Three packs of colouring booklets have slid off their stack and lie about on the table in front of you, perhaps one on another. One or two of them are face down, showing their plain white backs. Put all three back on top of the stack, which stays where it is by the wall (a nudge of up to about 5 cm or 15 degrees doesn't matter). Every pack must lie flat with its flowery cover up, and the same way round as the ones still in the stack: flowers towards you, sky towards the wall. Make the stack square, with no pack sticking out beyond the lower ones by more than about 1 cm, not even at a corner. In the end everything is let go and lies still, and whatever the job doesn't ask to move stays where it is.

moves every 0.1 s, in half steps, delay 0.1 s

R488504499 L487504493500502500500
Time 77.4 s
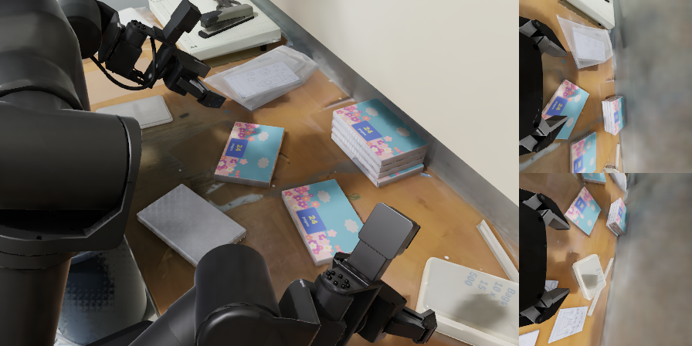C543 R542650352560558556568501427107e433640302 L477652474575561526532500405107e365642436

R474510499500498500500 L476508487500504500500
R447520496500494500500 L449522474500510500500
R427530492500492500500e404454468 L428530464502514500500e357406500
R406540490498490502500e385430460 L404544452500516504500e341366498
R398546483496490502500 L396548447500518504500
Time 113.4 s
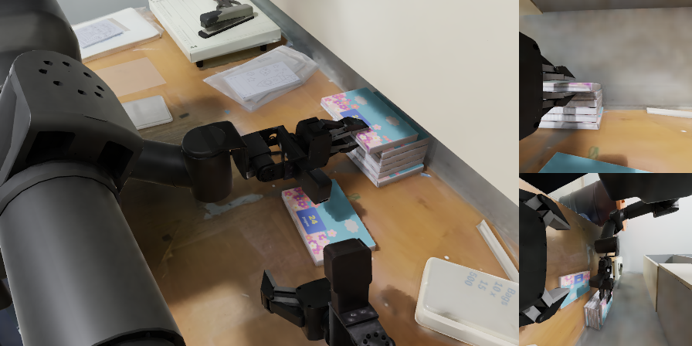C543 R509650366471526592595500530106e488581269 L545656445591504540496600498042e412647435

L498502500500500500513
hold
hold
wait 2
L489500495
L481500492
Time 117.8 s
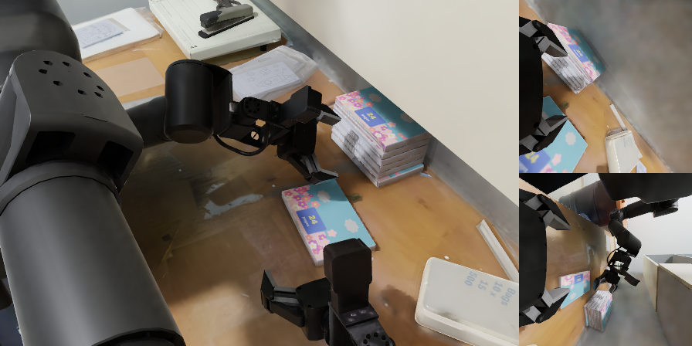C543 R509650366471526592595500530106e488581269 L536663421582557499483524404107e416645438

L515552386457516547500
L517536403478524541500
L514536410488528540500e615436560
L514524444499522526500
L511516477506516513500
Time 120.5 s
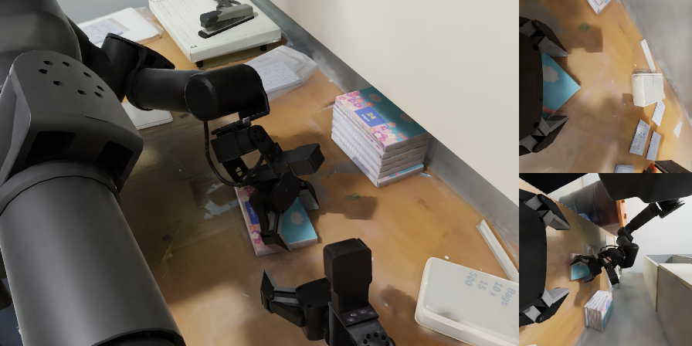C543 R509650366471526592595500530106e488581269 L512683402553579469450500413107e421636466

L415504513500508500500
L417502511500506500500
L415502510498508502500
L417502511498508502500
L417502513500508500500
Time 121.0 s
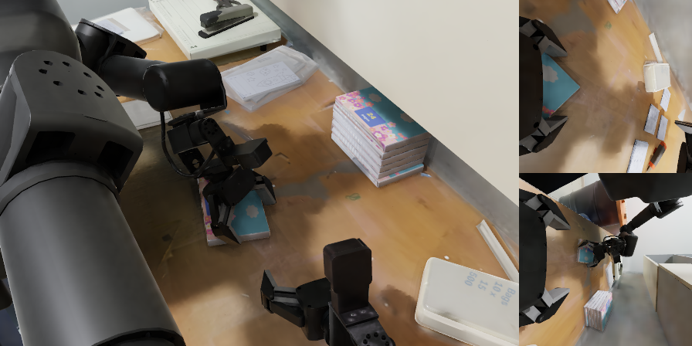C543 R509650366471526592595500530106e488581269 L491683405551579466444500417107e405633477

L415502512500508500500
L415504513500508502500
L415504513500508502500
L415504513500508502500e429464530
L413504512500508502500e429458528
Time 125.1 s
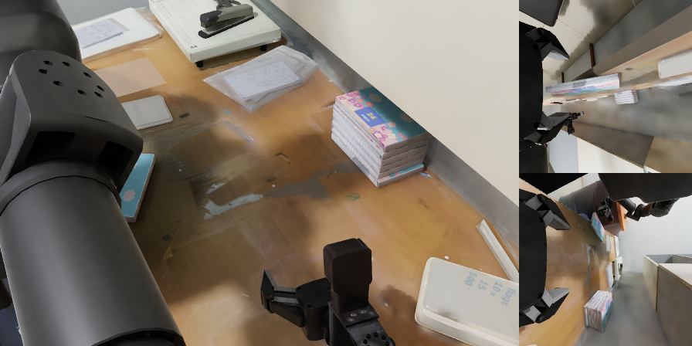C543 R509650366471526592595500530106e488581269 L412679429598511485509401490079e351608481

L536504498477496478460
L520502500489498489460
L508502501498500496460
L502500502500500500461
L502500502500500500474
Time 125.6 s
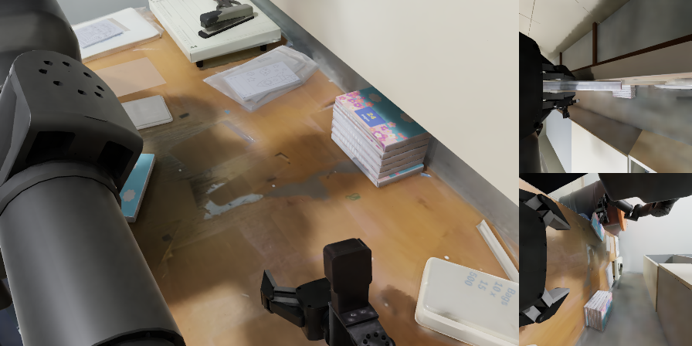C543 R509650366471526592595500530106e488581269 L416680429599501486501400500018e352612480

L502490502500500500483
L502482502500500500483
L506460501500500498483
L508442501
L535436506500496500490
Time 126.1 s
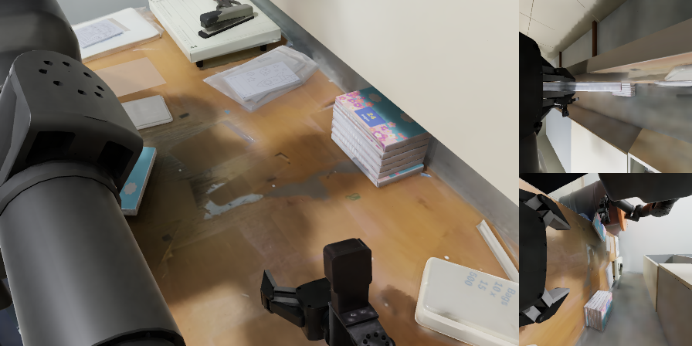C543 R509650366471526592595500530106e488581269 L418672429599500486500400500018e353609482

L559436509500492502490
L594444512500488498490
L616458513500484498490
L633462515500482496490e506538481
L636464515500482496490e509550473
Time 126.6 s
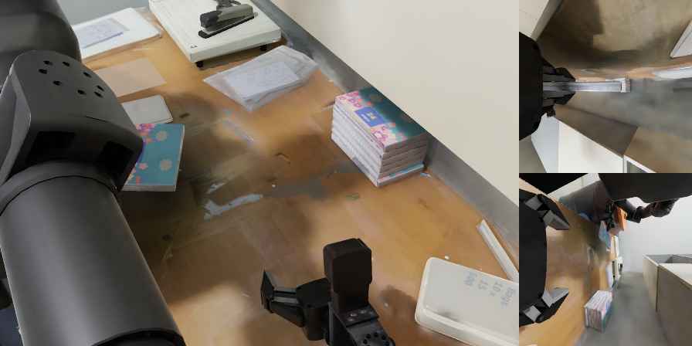C543 R509650366471526592595500530106e488581269 L441662432600503497503400500018e356610483

L637466517500482498490
L637466517500482496490
L639464517499482494490
L639466517500482496490
L639464517502482496490e566580440
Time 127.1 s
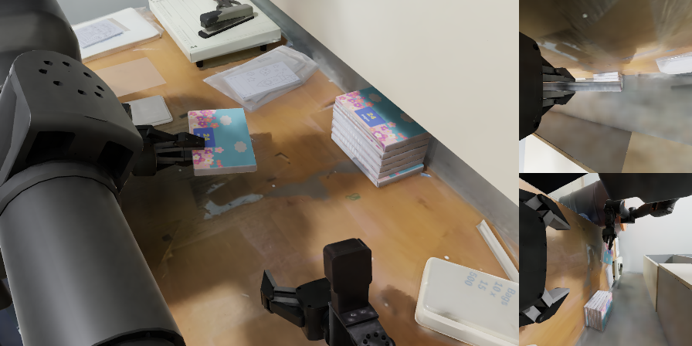C543 R509650366471526592595500530106e488581269 L475656435599505512505400501018e366627473

L637464517502482496490e575576433
L635468519500480498490
L639466519502482498490
L639464519502482496490
L637464519502482496490e615534431
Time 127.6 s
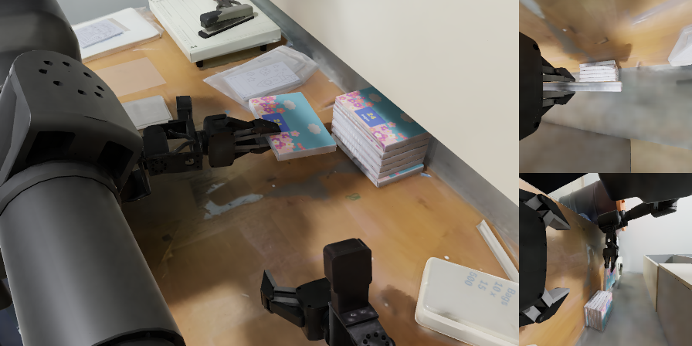C543 R509650366471526592595500530106e488581269 L510651439596506528506400502018e388643458

L627472520502484498490e606520436
L619484525500486498490
L600498529500490498490
L584504529
L557514528
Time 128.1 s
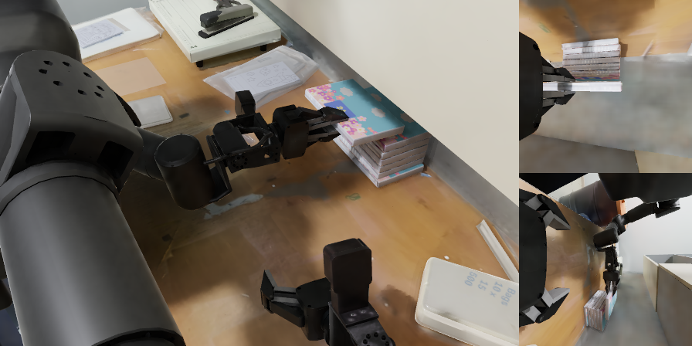C543 R509650366471526592595500530106e488581269 L537649444593505537505400503018e410646447

L543514521
L526512513
L515506506
L506500503e511494511
Le510494513
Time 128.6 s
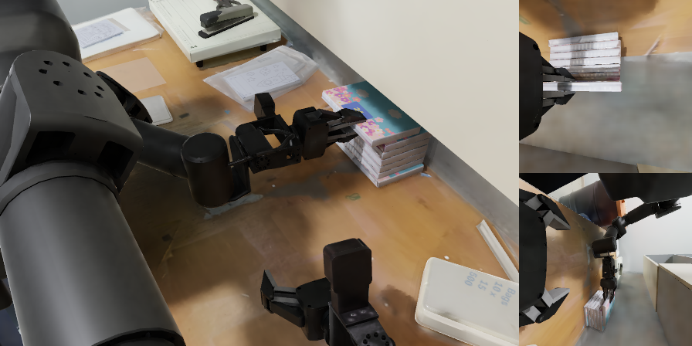C543 R509650366471526592595500530106e488581269 L543652447593505537504400503018e416645446

hold
hold
hold
hold
L500498500500500500539
L500498500500500500539
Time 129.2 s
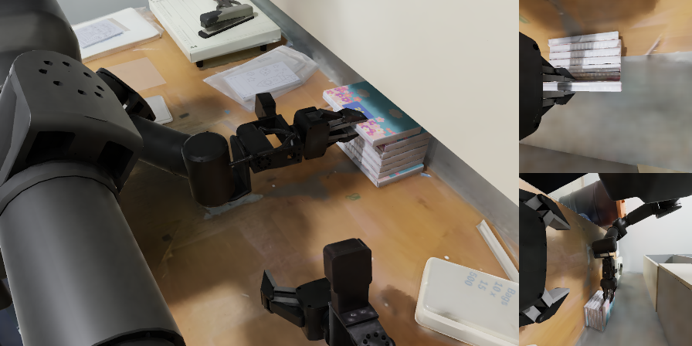C543 R509650366471526592595500530106e488581269 L544652447593505537504400502023e417644448

L500498500500500500532
L498502500500500500513
hold
hold
hold
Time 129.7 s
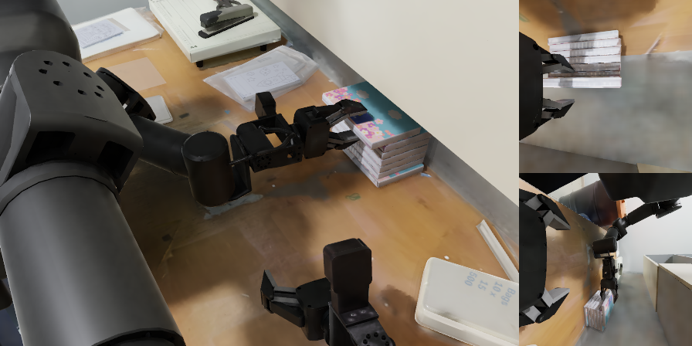C543 R509650366471526592595500530106e488581269 L543652447593505537504400502055e416645448

hold
L491502495
L483500492500498502500
L468498487500496502500
L456494485500496502500
L460486500498496502500
L470474515498496502500e493494529
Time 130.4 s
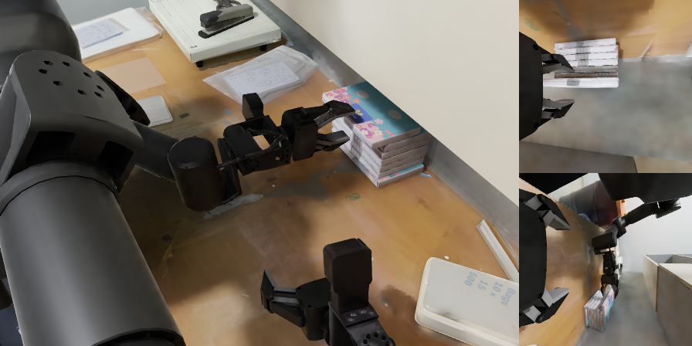C543 R509650366471526592595500530106e488581269 L535650446591507541506400503055e414645449

L493470527e510490531
L515470526500498500500
L531482525
L541490522
L540496518
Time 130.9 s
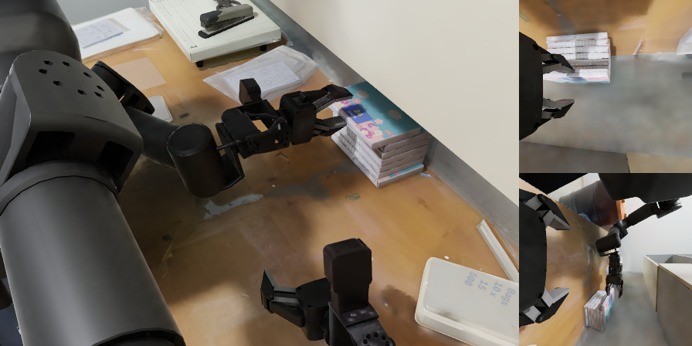C543 R509650366471526592595500530106e488581269 L539646452590508542507400504056e416643452

L538494516
L528496513
L519496510
L504496502502500500500e510492513
L491494493504502502500e504492518
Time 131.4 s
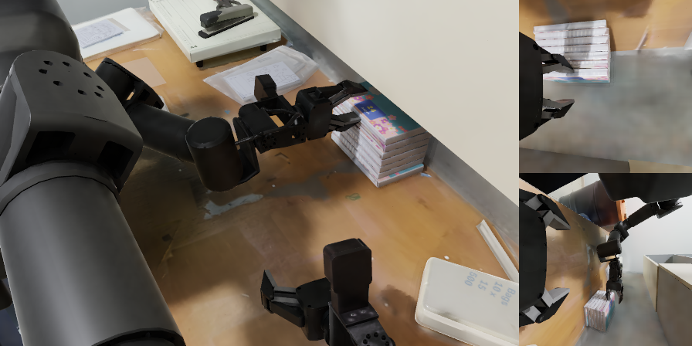C543 R509650366471526592595500530106e488581269 L544646455590508542507400503056e420642454

L468490481517504512500
L451488475528506521500
L440484466540510530500
L432482463548512537500
L434478465550512537500
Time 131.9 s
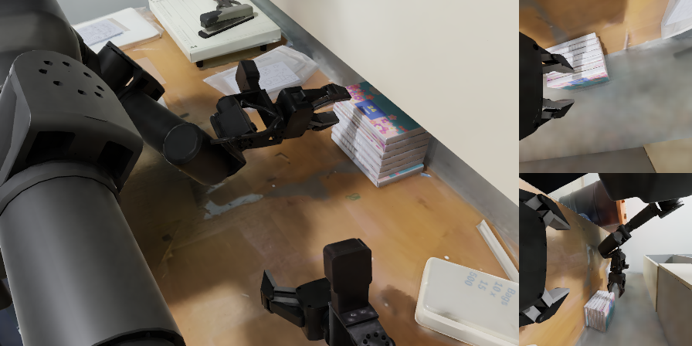C543 R509650366471526592595500530106e488581269 L529643448589519541532410471056e417638465

L436480467548512535500e475478549
L455482475533510525500e475488531
L468490485520506516500
L485494494511502507500
L498496498
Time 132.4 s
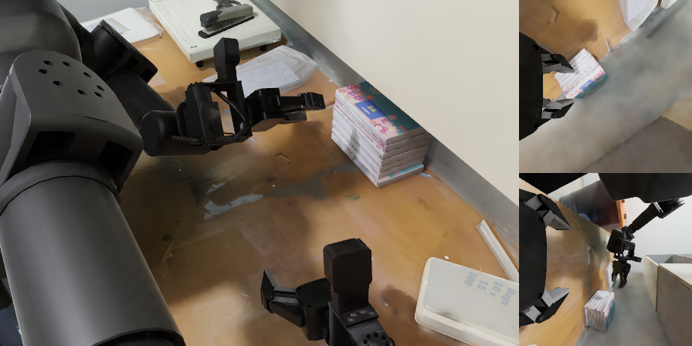C543 R509650366471526592595500530106e488581269 L519641443588525541544425450056e414634474

hold
hold
hold
hold
hold
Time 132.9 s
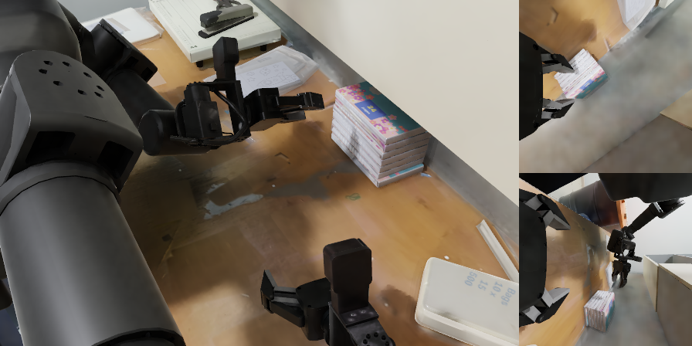C543 R509650366471526592595500530106e488581269 L520640443588524541544426450056e414634474

hold
hold
hold
hold
hold
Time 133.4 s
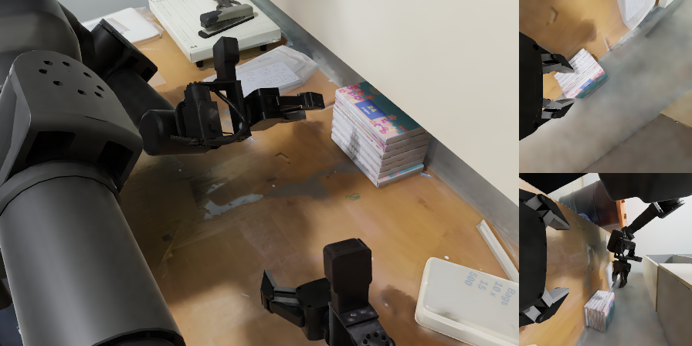C543 R509650366471526592595500530106e488581269 L520640443588524541544426450056e414634474

hold
hold
hold
hold
hold
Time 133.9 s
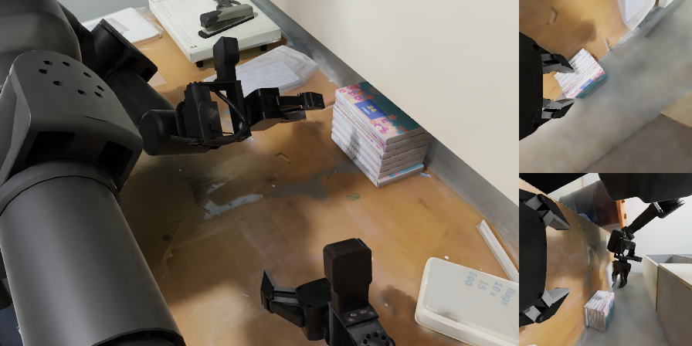C543 R509650366471526592595500530106e488581269 L520640443588524541544426450056e414634474

done
